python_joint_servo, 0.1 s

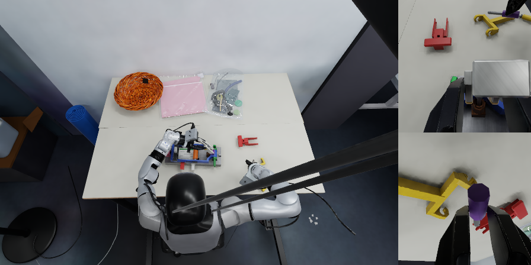R joints -58 -114 79 -28 -30 -9 33, 230 -288 79, 44 -6 -89, 54 81 22, 14. L joints -75 25 -40 33 -32 17 -62, 329 -65 151, -8 -91 -40, -100 9 0, 27. Camera -104 -33 1046, 49 -1 -87, -5 -100 -2
right.servo_j([-1.006, -1.994, 1.384, -0.481, -0.525, -0.149, 0.577])
right.gripper.move(0.014)
left.servo_j([-1.306, 0.435, -0.693, 0.570, -0.552, 0.300, -1.078])
left.gripper.move(0.027)

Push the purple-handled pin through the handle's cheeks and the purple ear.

right.servo_j([-1.028, -1.990, 1.362, -0.588, -0.536, -0.101, 0.577])
right.gripper.move(0.000)
left.gripper.move(0.013)
